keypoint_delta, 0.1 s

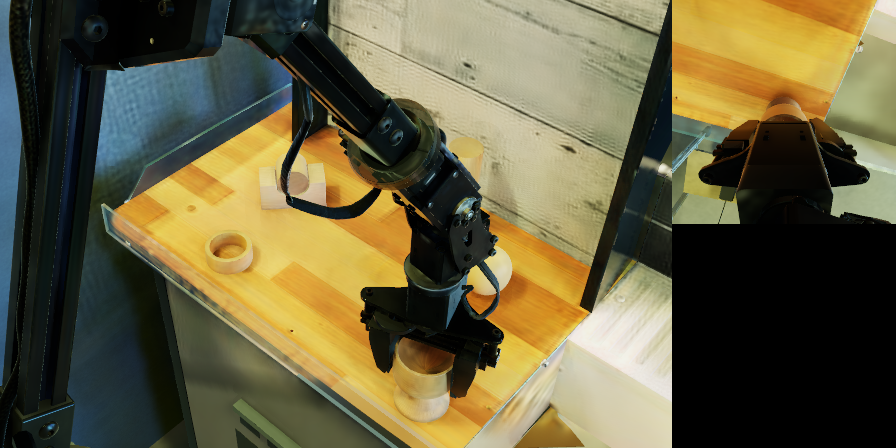R 64 502 396, 2 100 2, 91 -1 -42, 48. Camera 547, 0 68 73, 100 0 0

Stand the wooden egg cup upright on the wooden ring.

R493481507538501479458501518
